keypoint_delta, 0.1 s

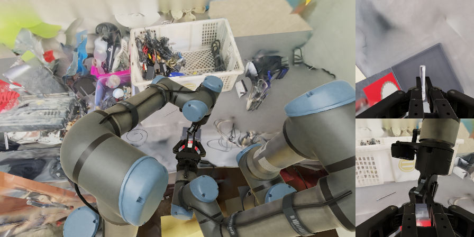R 39 819 291, 13 28 95, 99 -1 -13, 19. L 49 913 331, -22 92 -31, 54 38 75, 9. Camera 952, -2 91 42, 100 2 0

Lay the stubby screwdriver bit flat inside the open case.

R500500500520500497482501502 L498512499496497492505504505
